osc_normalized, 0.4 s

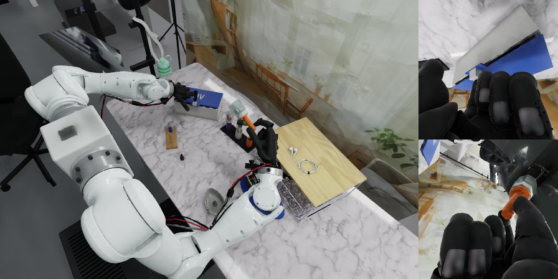R 465 -126 375, -17 81 56, -97 -22 3, 15, tips 6 -128 191, 20 -143 182, 11 -119 114, 15 -111 103, 21 -115 96. L 478 311 133, 10 -33 -94, 91 42 -5, 60, tips -48 119 204, -38 186 204, -11 118 119, -7 114 105, 2 117 92. Camera 42 -428 964, 37 47 -80, 79 -61 0

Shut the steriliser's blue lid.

[0.002, 0.014, -0.069, -0.438, -0.128, 0.009, 1.00, 0.000, 0.000, 0.000, 0.000, 0.000, 0.000, 0.000, 0.000, 0.000, 0.000, 0.000, 0.000, 0.000, 0.000, 0.000, 0.007, 0.001, 0.009, 0.001, -0.005, 0.000, -0.36, 0.000, 0.000, 0.000, 0.000, 0.000, 0.000, 0.000, 0.000, 0.000, 0.000, 0.000, 0.000, 0.000, 0.000, 0.000]
